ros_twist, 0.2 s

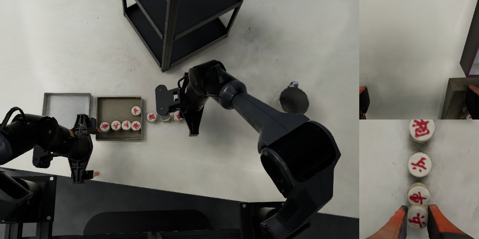R 261 -61 41, -6 10 -99, 98 18 -4, 23. L 126 157 29, 6 -31 -95, 99 12 2, 100. Camera -2 0 858, 28 -6 -96, 11 -99 9

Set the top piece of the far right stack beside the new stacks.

right_twist: {linear: {x: 0.004, y: -0.046, z: -0.026}, angular: {x: 0.00, y: 0.00, z: 0.00}}
right_gripper: {position: 0.012}
left_twist: {linear: {x: -0.006, y: 0.000, z: -0.010}, angular: {x: 0.05, y: 0.12, z: -0.02}}
left_gripper: {position: 0.100}
